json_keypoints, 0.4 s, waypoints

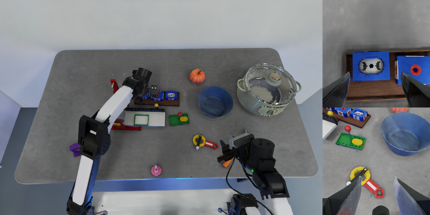R 237 -258 180, 72 25 -64, 34 -94 1, 40. L 538 74 65, 47 -6 -88, -10 -99 2, 65. Camera -2 3 914, 47 -1 -88, -3 -100 0
{"right": {"points": [149.8, -288.6, 256.8, 226.4, -229.9, 179.4, 246.7, -286.3, 180.0]}, "left": {"points": [481.6, 81.4, 170.2, 534.0, 31.6, 65.3, 542.3, 116.3, 63.9]}}

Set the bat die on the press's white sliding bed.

{"right": {"points": [149.4, -289.8, 256.9, 225.8, -230.3, 179.8, 246.4, -287.3, 180.0]}, "left": {"points": [485.4, 81.1, 169.9, 540.8, 32.4, 65.7, 548.2, 118.8, 65.4]}}
